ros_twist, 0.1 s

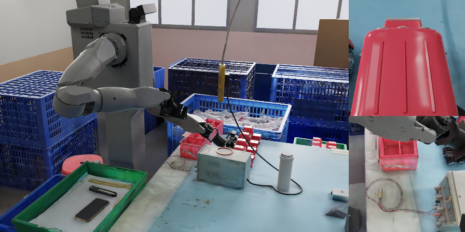R 350 -102 338, 10 74 -67, 99 -14 -1, 89. L 613 124 62, 81 1 -58, 1 -100 0, 61. Camera 923 -1714 962, -32 88 -34, 94 34 0

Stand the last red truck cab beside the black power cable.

right_twist: {linear: {x: 0.000, y: 0.000, z: 0.000}, angular: {x: 0.00, y: 0.00, z: 0.00}}
right_gripper: {position: 0.090}
left_twist: {linear: {x: 0.001, y: -0.004, z: -0.002}, angular: {x: 0.04, y: -0.01, z: 0.11}}
left_gripper: {position: 0.028}
